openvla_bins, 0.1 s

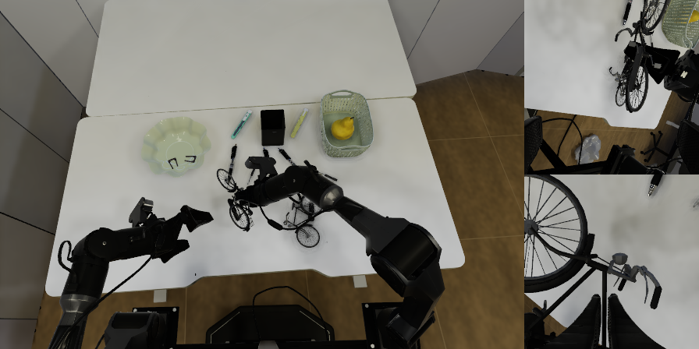R -47 69 869, -62 27 74, 77 1 64, 3. L -153 128 741, 63 -1 77, 58 -65 -48, 100. Camera 960, -1 -42 -91

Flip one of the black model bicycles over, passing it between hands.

132 127 125 119 123 139 0 135 123 129 119 137 123 255
